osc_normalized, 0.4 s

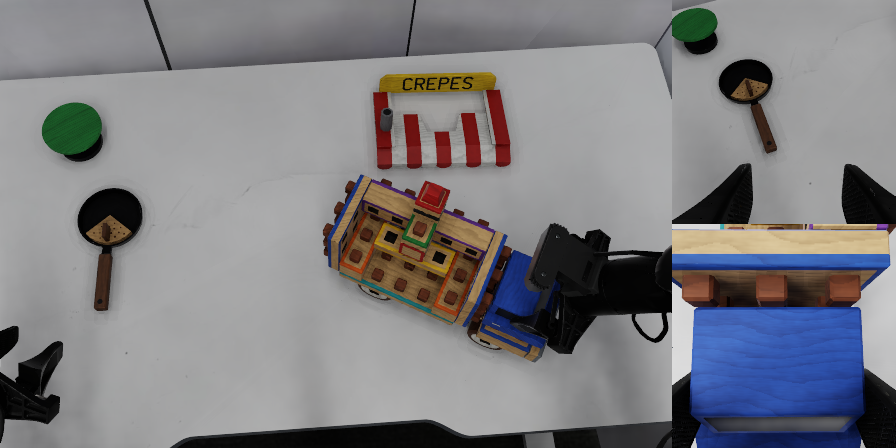R 270 -261 144, 25 44 -86, 88 -48 1, 74. L 224 296 207, 70 -27 -66, -37 -93 0, 46. Camera 24 -13 940, 40 -2 -92, -6 -100 0

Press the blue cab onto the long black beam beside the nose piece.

[-0.012, -0.007, -0.001, 0.000, 0.000, 0.000, 0.33, 0.000, 0.000, 0.000, 0.000, 0.000, 0.000, 0.07]
